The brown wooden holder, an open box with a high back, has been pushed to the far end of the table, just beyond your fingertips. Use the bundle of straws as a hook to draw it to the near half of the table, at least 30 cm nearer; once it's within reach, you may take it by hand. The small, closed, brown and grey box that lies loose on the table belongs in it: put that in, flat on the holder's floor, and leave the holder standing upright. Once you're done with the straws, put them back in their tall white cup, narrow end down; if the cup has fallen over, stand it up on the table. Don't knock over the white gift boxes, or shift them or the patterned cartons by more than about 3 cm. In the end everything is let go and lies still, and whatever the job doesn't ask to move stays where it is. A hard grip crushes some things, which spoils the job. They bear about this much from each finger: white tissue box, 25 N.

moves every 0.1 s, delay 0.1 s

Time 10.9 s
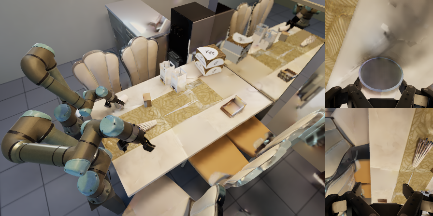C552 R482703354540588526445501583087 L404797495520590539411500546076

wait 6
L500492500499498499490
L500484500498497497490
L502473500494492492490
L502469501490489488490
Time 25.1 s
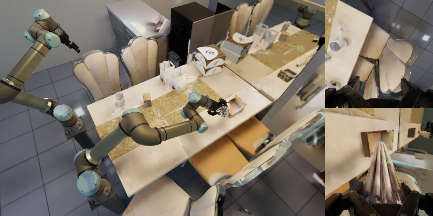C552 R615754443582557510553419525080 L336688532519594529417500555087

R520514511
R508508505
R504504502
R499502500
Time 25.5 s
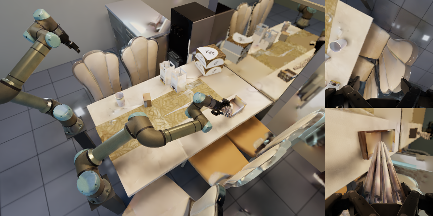C552 R622759446582557510553419526080 L336688532519594529417500555087

hold
hold
hold
hold
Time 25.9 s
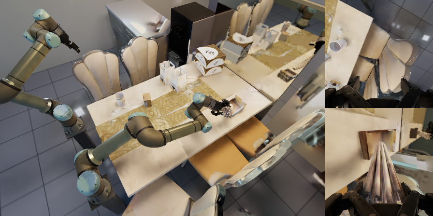C552 R622759446582557510553419526080 L336688532519594529417500555087

hold
R506506504
R511512507
R516520509
R516524509
R511524506
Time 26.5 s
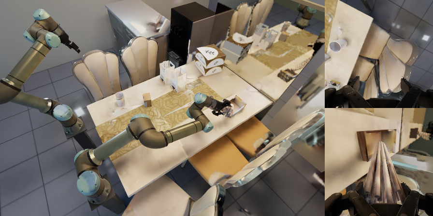C552 R625763448582556510553419526080 L336688532519594529417500555087

R506523503
R496519499
R491515497498500501490
R484506494497501501490
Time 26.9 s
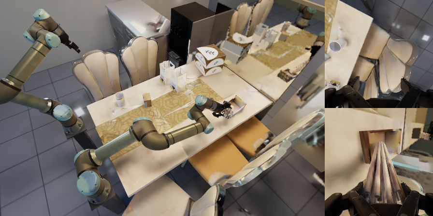C552 R627770449582557510553419526080 L336688532519594529417500555087

R483497493496501500490
R478496490496501501490
R474495489495501501490
R467493487493502502490
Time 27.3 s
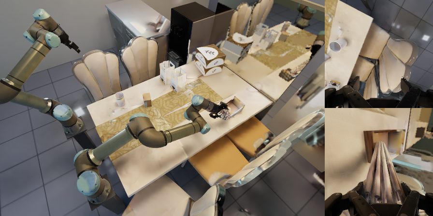C552 R620770446581558506554421529080 L336688532519594529417500555087

R464493486492503502490
R461492485492503503490
R461493484493502502490
R461493484493502502490
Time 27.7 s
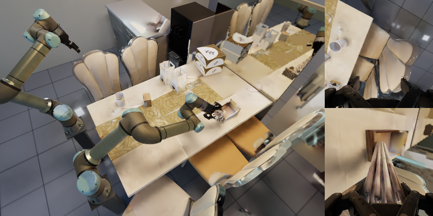C552 R607767441580560498557426535080 L336688532519594529417500555087

R461494483493502502490
R460494481493502502490
R458495479494502502490
R456495477495501502490
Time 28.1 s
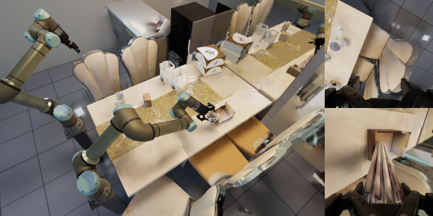C552 R592765435578562491560430540080 L336688532519594529417500555087

R454496476496501502490
R454496474496501502490
R454497474497501502490
R455497474497501502490
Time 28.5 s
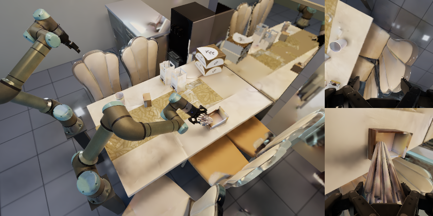C552 R576763426577563486562434543080 L336688532519594529417500555087

R454498474497501501490
R455498473497501501490
R454498473497501501490
R454497473497501502490
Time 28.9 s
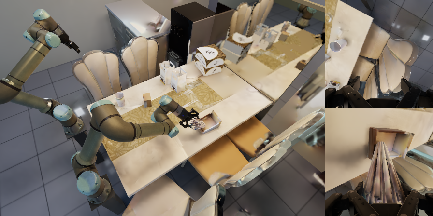C552 R559762416575564483563437544080 L336688532519594529417500555087

R454497474497501502490
R454498473497501502490
R454498473497501501490
R456498475497501501490
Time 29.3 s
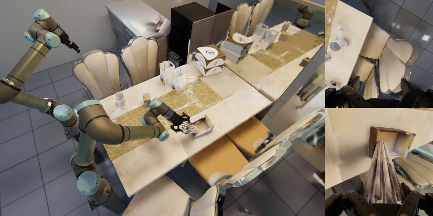C552 R542761406574565480565440546080 L336688532519594529417500555087

R459498477
R470499483498500501490
R478499487
R491500494
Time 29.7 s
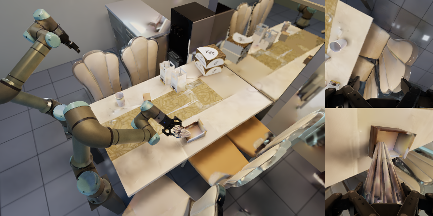C552 R529761399573565478566442547080 L336688532519594529417500555087

R495501497
hold
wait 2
R501492500
R501483500
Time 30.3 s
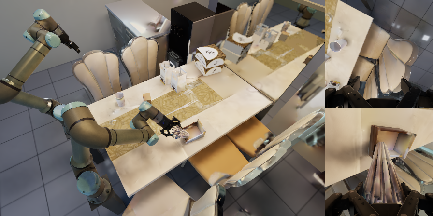C552 R527760397573565477566442548080 L336688532519594529417500555087

R502465502
R501455503
R493454510499497501490
R485461516497494502490
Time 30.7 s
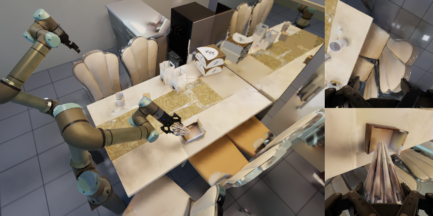C552 R527749398573565477566443548080 L336688532519594529417500555087

R469474528495489504490
R460482535493486505490
R447487544492482506490
R444486547491480507490
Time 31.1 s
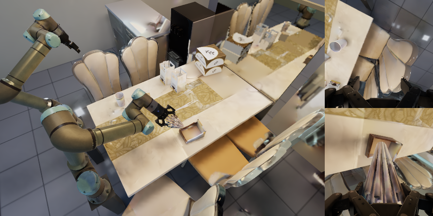C552 R515740408572567483561450561080 L336688532519594529417500555087

R440485550491479506490
R440485550490479506490
R440485551491478505490
R440485550491478505490
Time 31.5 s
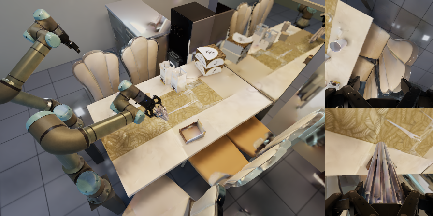C552 R494735426570572493546463581080 L336688532519594529417500555087

R440485550492478504490
R440485550491478503490
R440485551492478502490
R440487551491477502490
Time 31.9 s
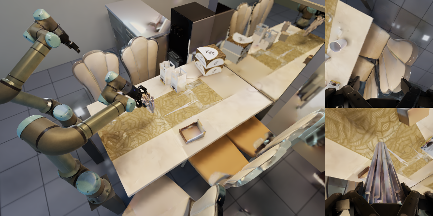C552 R472729444566575504523474594080 L336688532519594529417500555087

R439487550492477502490
R440487550492477502490
R440488550493478501490
R440488551492477500490
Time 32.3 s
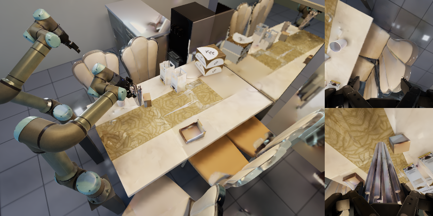C552 R450724463562577515495485599080 L336688532519594529417500555087

R439488550493477499490
R439487550493477499490
R441488548494478498490
R444488547494478498490
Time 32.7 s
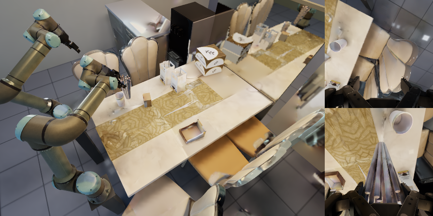C552 R428719481557578526467494594080 L336688532519594529417500555087

R452491540495481498490
R459493535495484499490
R471506524497489499490
R479517518498492499490
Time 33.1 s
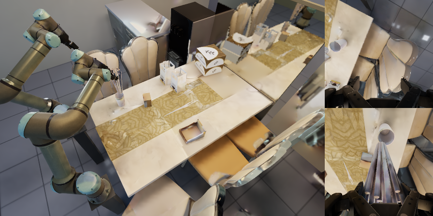C552 R411716495552579533446500584080 L336688532519594529417500555087

R490523508499497499490
R495521504
R500513500
R500507501
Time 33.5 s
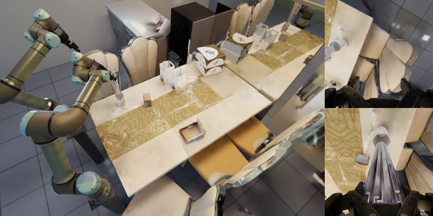C552 R407723498551579534442502581080 L336688532519594529417500555087

hold
hold
hold
hold
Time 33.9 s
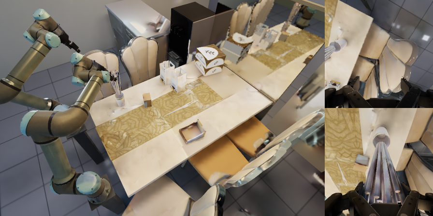C552 R407724498551579534442502581080 L336688532519594529417500555087

R499509500
R498518500501500501490
R498533499
R499542499
R500548499
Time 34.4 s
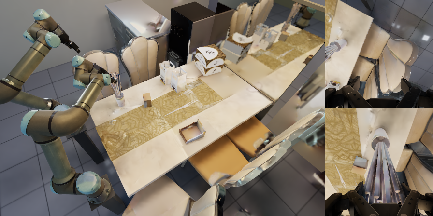C552 R406731498551579535442501581080 L336688532519594529417500555087

R500548500
R500543500
R500538500
R500530499
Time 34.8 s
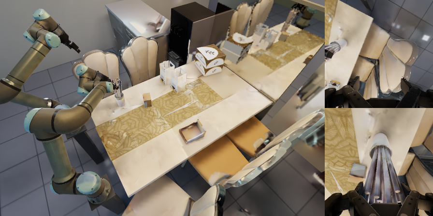C552 R406747498550579535442501581080 L336688532519594529417500555087

R500526499
R500521499
R500519500
R500511500499500500514
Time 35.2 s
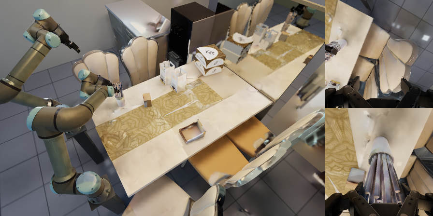C552 R406756498550579535442501581080 L336688532519594529417500555087

R500506499499500500507
R500501499500500500507
hold
hold
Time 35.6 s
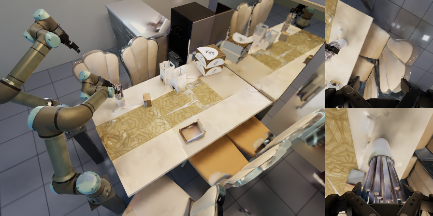C552 R406758498550579535442501581087 L336688532519594529417500555087

hold
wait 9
R496493497
R491486494
R483473488
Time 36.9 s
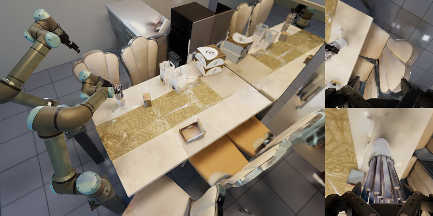C552 R405757498550579535442501581087 L336688532519594529417500555087

R478466485
R481464485501502502500
R486469488501504503500
R502482494503510507500
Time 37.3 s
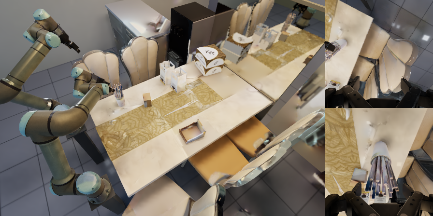C552 R399746492550579534443500582087 L336688532519594529417500555087

R512492498505514510500
R529503503507521515500
R535506504508525517500
R545509506508533520500
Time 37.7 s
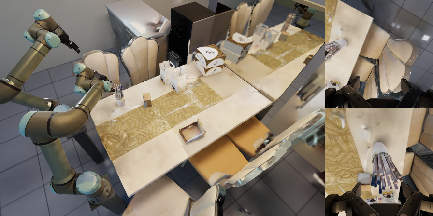C552 R404743492545584530461488591087 L336688532519594529417500555087

R549513506508537522500
R553513508507541523500
R553514507507541522500
R554513508505543520500
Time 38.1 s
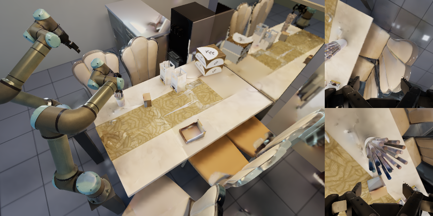C552 R422747494533592521512474596087 L336688532519594529417500555087

R554514507503543520500
R554513508501544518500
R554514507500544518500
R552513506498543515500
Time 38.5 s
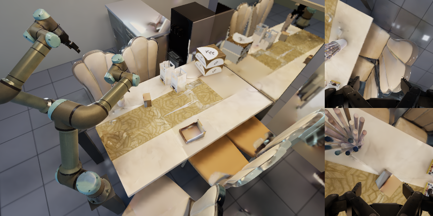C552 R441751496518598510566480573087 L336688532519594529417500555087

R550512506497541514500
R540516505496534511500
R534521505497529509500
R521532503498518506500
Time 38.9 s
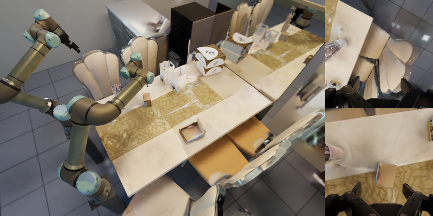C552 R458756498504600502594496533087 L336688532519594529417500555087

R514539502498511504500
R505536500499504502500
R502528500
R500514500
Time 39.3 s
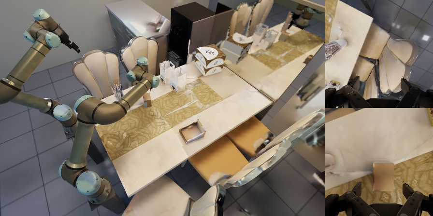C552 R463768499500600500598500520087 L336688532519594529417500555087

R500507500
R500503500
R500503500
R500502500
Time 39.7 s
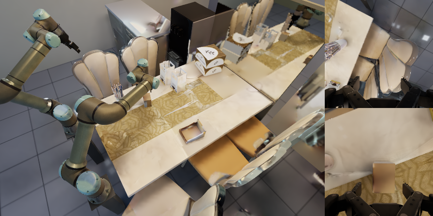C552 R463770499500600500598500519087 L336688532519594529417500555087

hold
hold
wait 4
R504508502
R507516505
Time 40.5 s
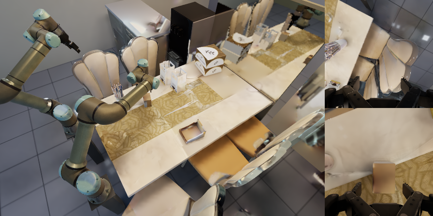C552 R463770499499600500598501519087 L336688532519594529417500555087

R507530505
R503538503
R501539500
R500534499
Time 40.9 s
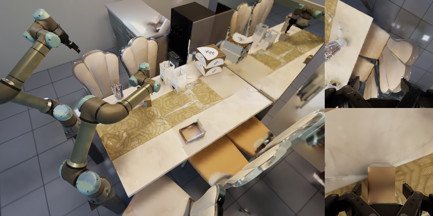C552 R465781500500600500598501519087 L336688532519594529417500555087

R500525499
R500521499
R500511500500500500475
R500505500500500500475
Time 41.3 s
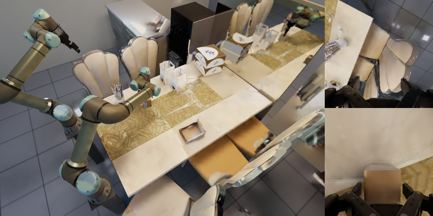C552 R465790500499600500598501519087 L336688532519594529417500555087

R500501500500500500476
R500501500500500500493
hold
hold
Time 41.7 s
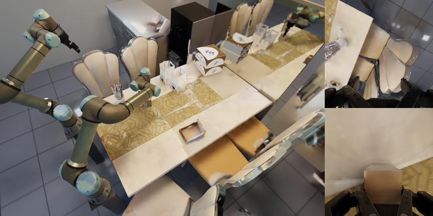C552 R465791500500600500598501519063 L336688532519594529417500555087

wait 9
R500490500
R500480500
R503463498500501500500
R506451496501502499500
R519451485501508499500
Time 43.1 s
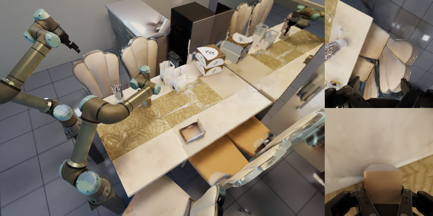C552 R465784499499600499598501519063 L336688532519594529417500555087

R530456475501513499500
R545460463500520500500
R550462456500523500500
R556465451500526500500
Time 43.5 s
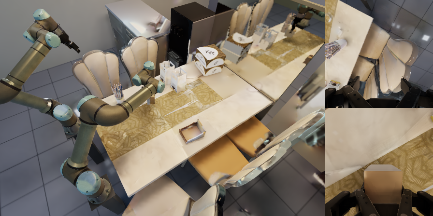C552 R477769490499600499600501501063 L336688532519594529417500555087

R557469449500526499500
R559474448500527500500
R560477447500528500500
R561482447501528500500
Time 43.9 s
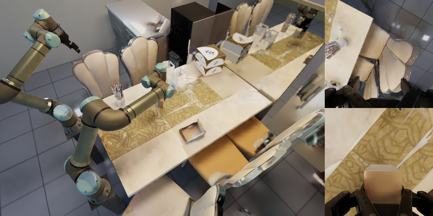C552 R498759471499600499595500467063 L336688532519594529417500555087

R560484447501528499500
R561490446501528499500
R561493446500528500500
R561500446500528500500
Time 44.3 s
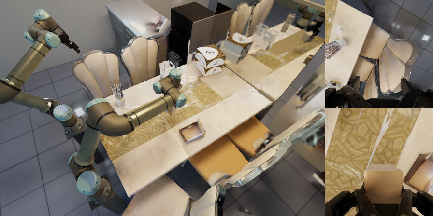C552 R520755451499600500577500436063 L336688532519594529417500555087

R561504447500528500500
R558510450500526500500
R554511453500524500500
R545513462500517499500
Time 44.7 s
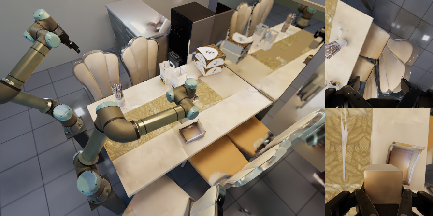C552 R542758432499600500551500414063 L336688532519594529417500555087

R538513467500511499500
R527512478500505500500
R519508484
R509504493
